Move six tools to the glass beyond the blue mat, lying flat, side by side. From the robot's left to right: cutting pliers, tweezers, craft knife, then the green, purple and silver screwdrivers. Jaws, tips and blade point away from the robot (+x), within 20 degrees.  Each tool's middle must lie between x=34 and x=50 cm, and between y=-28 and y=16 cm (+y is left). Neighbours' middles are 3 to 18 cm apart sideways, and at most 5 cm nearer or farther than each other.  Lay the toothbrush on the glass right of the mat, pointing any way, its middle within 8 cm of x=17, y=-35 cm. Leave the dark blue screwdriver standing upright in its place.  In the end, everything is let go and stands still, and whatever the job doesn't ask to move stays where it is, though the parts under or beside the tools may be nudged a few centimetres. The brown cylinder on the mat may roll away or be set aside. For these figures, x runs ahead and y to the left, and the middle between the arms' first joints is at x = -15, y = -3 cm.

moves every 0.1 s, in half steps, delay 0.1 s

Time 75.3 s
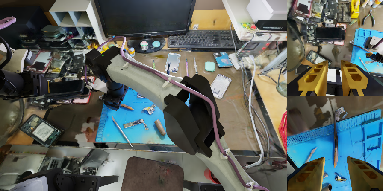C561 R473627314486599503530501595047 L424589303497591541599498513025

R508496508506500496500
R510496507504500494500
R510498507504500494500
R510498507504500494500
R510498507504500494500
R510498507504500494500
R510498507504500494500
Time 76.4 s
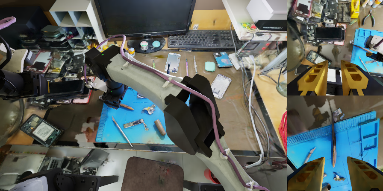C561 R473627315487599505530499595047 L424589303497591541599498513025

R504496500
R504496500
R504496500
R504496500
R504498500
R504498500
R504496500
R504498498
R504516494498500496493
R509536490494500492493
R511554489493500490500
R513568487489500485500
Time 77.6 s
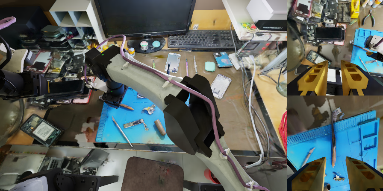C561 R473628315489599505531499595041 L424589303497591541599498513025

R513564487491500487500
R511552487493500490500
R504524492496500496500
R504514492
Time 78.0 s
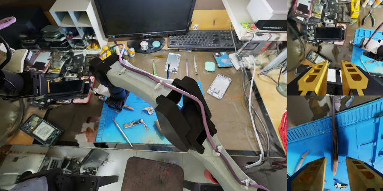C561 R475636314493600501531501595041 L424589303497591541599498513025

R504512492
R504512492
R504512492
R504512492
R504512492
R504512492
R504512492
R504512492
R504512492
R504512492
R502512492
R502508494
R498506496
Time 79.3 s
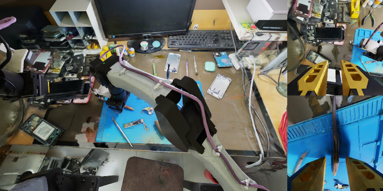C561 R475637313494600500531502595041 L424589303497591541599498513025

R498504496
R498502498
R498502498
R498502498
R498504498
R498502498
R498502498
R498502498
R498502498
R498510496498500498481
R500516496498500498481
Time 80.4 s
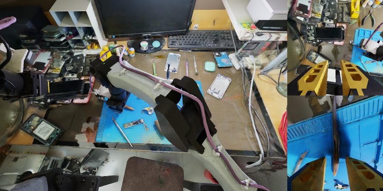C561 R475637313495600500531502595033 L424589303497591541599498513025

R500514496498500498476
R498510498498500498486
R498504496498500500485
R498500496498500500490
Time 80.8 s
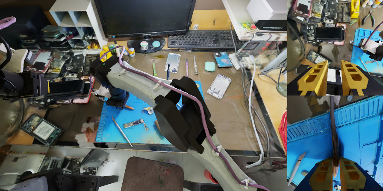C561 R475638314495600501531501595011 L424589303497591541599498513025

R490442503507500510491
R483386509515500519491
R500368506513502517491
R518352503509504513491
R550370497504510506491
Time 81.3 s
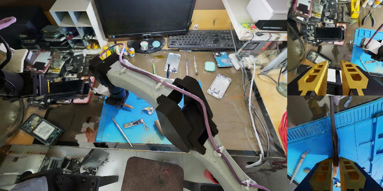C561 R475631314492600504531499595011 L424589303497591541599498513025

R582402494498514500491
R604420496500518502491
R616424502506522506491
R626424501509526511491
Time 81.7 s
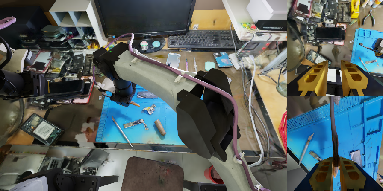C561 R489625311497600499537502593011 L424589303497591541599498513025

R630422501515530515491
R640430497517532515491
R649444494517536513491
R651458492517532511491
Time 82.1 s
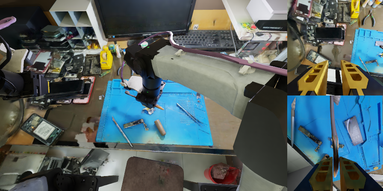C561 R513619307496600501551501586011 L424589303497591541599498513025

R649466492518526509491
R647472490516526509491
R647476490516528509491
R641482485513528511491
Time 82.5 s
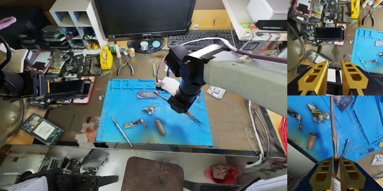C561 R540619302496600503567501574011 L424589303497591541599498513025

R637488483513528513491
R631494483513524515491
R625500485515522515491
R621506486517518511491
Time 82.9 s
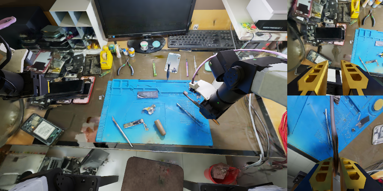C561 R564622298494600504581503558011 L424589303497591541599498513025

R619510490518516507491
R599532487510510507491
R583554486504506508491
R551560485502500508491
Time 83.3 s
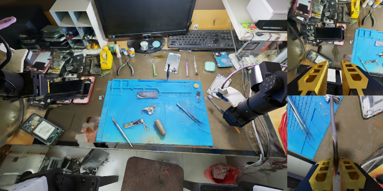C561 R584628293493600505589504546011 L424589303497591541599498513025

R527560485502496508491
R518530509504496498491
R520506535507500488491
R518494539507500488491
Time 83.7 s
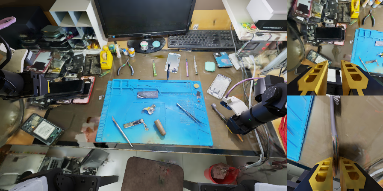C561 R587637290492600501589507545011 L424589303497591541599498513025

R516486535509500490491
R512482529510500495491
R511484521508502496491
R509484519508502496491
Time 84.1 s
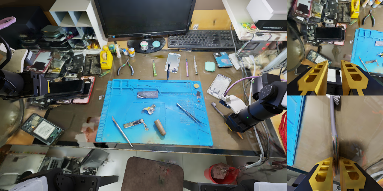C561 R588638292495600501589504546011 L424589303497591541599498513025

R509484519508502496491
R507484518508500496491
R507484518506500496491
R507484516506500498491
R507484516506500498491
R505482516506500498491
R505482516506500498491
R505484516506500498491
R505484516506500498491
R507484516506500498491
R505486516 L517506479502492504522
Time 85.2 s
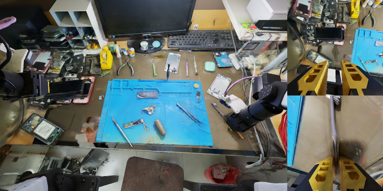C561 R588638293495600501589504546011 L424589303497591541599498513025

R505490514504500498491 L534514458502484506522
R505492512 L557524451504480504512
R505492512502500500491 L566526459506474498500
R505492512502500500518 L578536468504466492500
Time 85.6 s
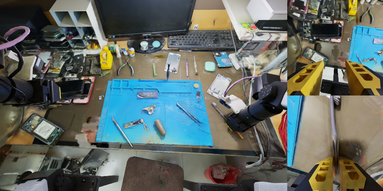C561 R588638293495600501589504546011 L434591297496590543599498514046

R503492512502500500518 L586546473505460488500
R505480514508500498515 L597566475503452488500
R509468521514500495500 L603580479501444490500
R512442531526500491500 L605578482505438486500
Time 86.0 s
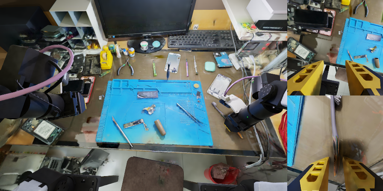C561 R588638293495600501589505546027 L454601291498592539597492523046

R516414541537500488500 L605570484513434485500
R508392530534510500500 L597566481519436483500
R497388512521516513500 L593560483525438481500
R498376498513526521500 L575566488523444485500
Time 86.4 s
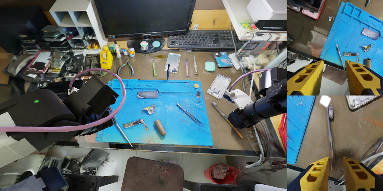C561 R590628297498599514590496544027 L473612286497592539590486541046

R499366488511534523500 L561568491521450487500
R499356482513538521500 L532566498519458491500
R497352478513540519500 L514562501516466493500
R499366478511536519500 L512544509506478494500
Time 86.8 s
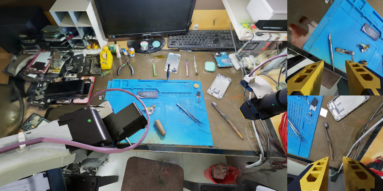C561 R592609298494598521596500528027 L483623283495591542580479556046

R503380478509534519500 L519528515496490496500
R505420484499526518500 L515512515
R507450490491520520500 L512504509
R510472503494510508500 L508496506
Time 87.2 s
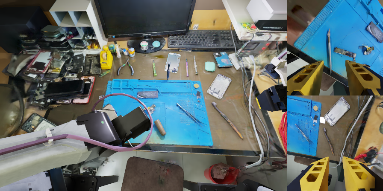C561 R595596299493597524599504515027 L485627284494591540578479559046

R515484513498504494500 L506496504
R510482509505502490500 L504496504
R510474507507502490500 L504496504
R506474506506502494500 L502498504
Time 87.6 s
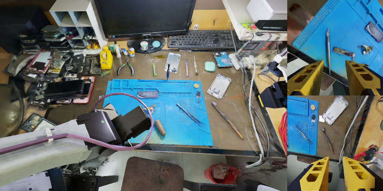C561 R597598299493598520599504513027 L485627284495591540578478559046

R504474506508500494500 L502498504
R504474506508500494500 L502498504
R504474506508500496500 L502498504
R504474506508500496500 L502498504
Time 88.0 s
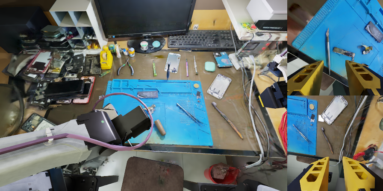C561 R597598299494598520599504512027 L485627284495591540578478559046

R502474506508500496500
R502474506508500496500
R502474506508500496500
R502474506508500496500
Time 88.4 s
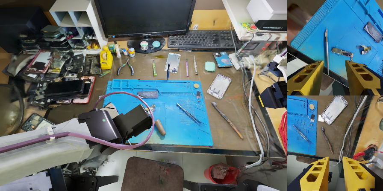C561 R597598299494598520599503512027 L486627285495591541577478559046

R502474506508500496500
R502476506508500496500
R500480502506500496500
R500486498
R500488498
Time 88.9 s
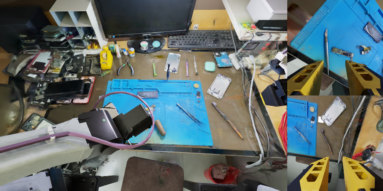C561 R597596300495597522599502513027 L486627285495591541577478559046

R500488498
R500488498
R500488498
R500488498
R500488498
R500490498
R500494498
hold
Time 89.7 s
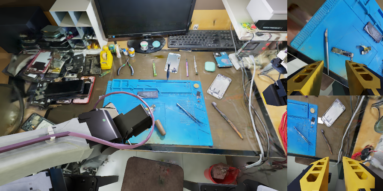C561 R598595300496597524599501513027 L486627285495591541577478559046

hold
hold
L492520496495500510484
L486540491489500517484
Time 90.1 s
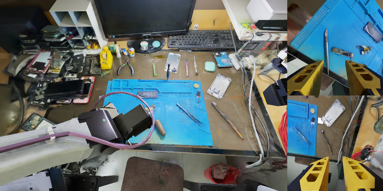C561 R598595300496597524599501513027 L486627285495591540577478559039

L481554487485500523491
L477556485485500525500
L481540489489500519500
L484530491491500514500
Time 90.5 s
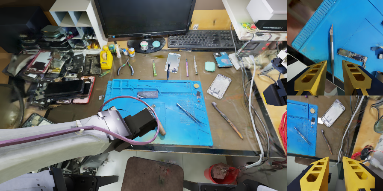C561 R598595300496597524599501513027 L483637283482593532579494561031

L490514493496500508500
L494506496
L496502498
L496500498
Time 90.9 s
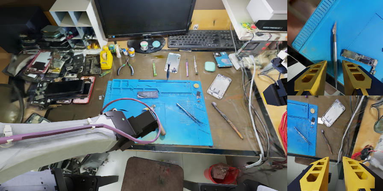C561 R598595300496597524599501513027 L482638282480593531579497561031

L496502498
L494502498
L494502496
L494502496
L494502496
L494502496
L494502496
L494502496
L494502496
L492506496498500504484
L490512493498500508484
L490512493498500508484
L490508495498500506492
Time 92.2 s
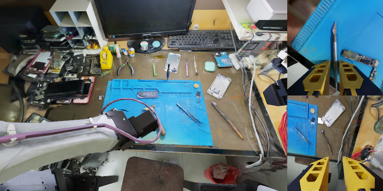C561 R598595300496597524599501513027 L482639282479593530579498561011

L492502498500500502489
L494496498500500500492
L510462505511500485493
L521430513520500471493
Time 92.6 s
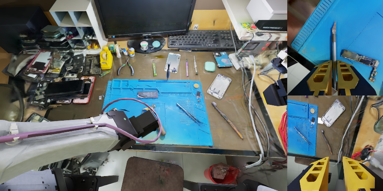C561 R598595300496597524599501513027 L482639282479593531579498561007

L513412515517502477493
L495412510513504489493
L493450524498512508493
L502474546491516518493
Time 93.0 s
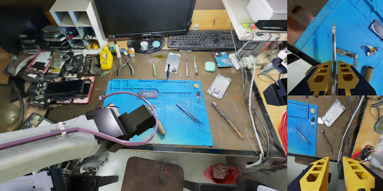C561 R598595300496597524599501513027 L484627285489592537580486559007

L527478596497524510493
L549478627504532502493
L554472649506540496493
L562468661508548494493
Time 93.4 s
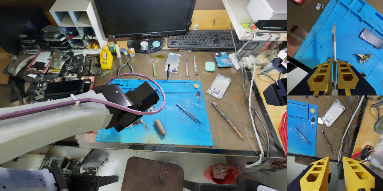C561 R598595300496597524599501513027 L487624301486592536585493552007

L561474663506552496493
L558482659504556498493
L550494647496558502493
L541504638490558505493
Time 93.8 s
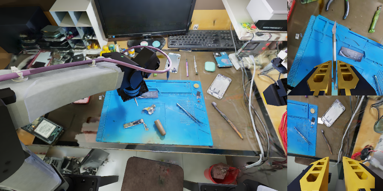C561 R598595300496597524599501513027 L493622326492592538594494533007

L541512636492556506493
L541518634492554504493
L539526624492548502493
L538530618492542502493
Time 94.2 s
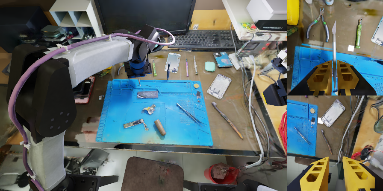C561 R598595300496597524599501513027 L498624350498593536599498511007

L529538596494536500493
L524544575494530500493
L523544553498524498493
L527540550506518492493
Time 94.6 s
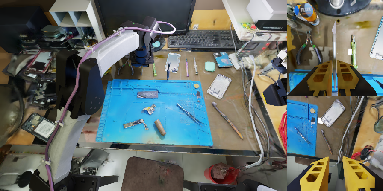C561 R598595300496597524599501513027 L500630365500594535600501498007

L522538529504512492493
L519532523504508492493
L519520523507506490493
L519512525507504490493
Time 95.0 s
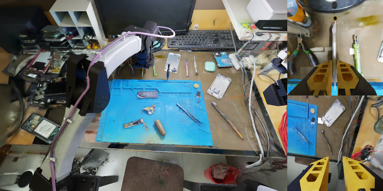C561 R598595300496597524599501513027 L501636366500594533600502493007

L519504525509502488493
L517502525509502488493
L517502523507502490493
L517502521507502490493
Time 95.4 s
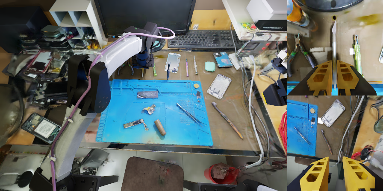C561 R598595300496597524599501513027 L501636366500594533600502493007

L517502521507502490493
L513502517507502490493
L513502517507502490493
L515502517507502490493
L513502517507502490493
L513502517507502490493
L513504517507502490493
L513502517505502490493
L513502517505502490493
L513502517507502490493
L513502517507502490493
L525502521507504484493
L537502528509506478493
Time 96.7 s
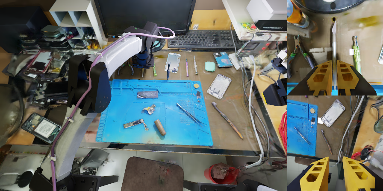C561 R598595300496597524599501513027 L501636367501594534600501493007

L535510526509504480493
L529520524507504484493
L521526519505502488493
L517530515503502490493
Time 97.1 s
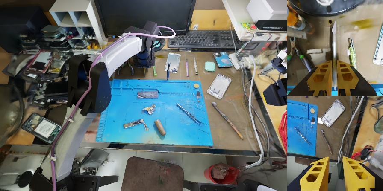C561 R598595300496597524599501513027 L503637368505594534600498492007

L517526515503502490515
L517518517505502490515
L517502521507502488513
L519486523511502489500
